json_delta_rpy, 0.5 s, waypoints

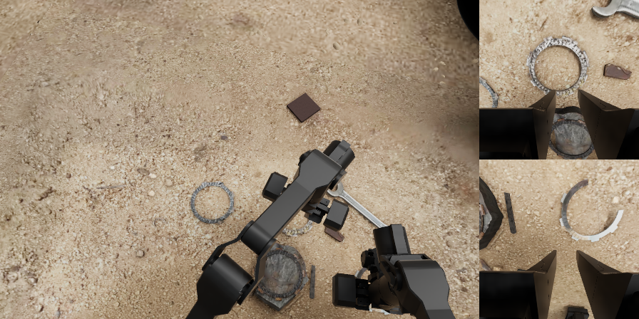R 254 -150 87, -3 1 -100, 14 -99 -1, 25. L 415 32 77, 1 2 -100, -20 -98 -3, 28. Camera 96 94 958, 42 11 -90, 26 -97 0

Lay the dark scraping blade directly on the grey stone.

{"right": {"position": {"x": -4.9, "y": 102.3, "z": -33.5}, "rotation": {"roll": 1.1, "pitch": -0.3, "yaw": -0.2}, "grip": 0.27}, "left": {"position": {"x": -32.1, "y": 134.5, "z": 22.8}, "rotation": {"roll": -0.1, "pitch": 1.6, "yaw": 0.2}}}
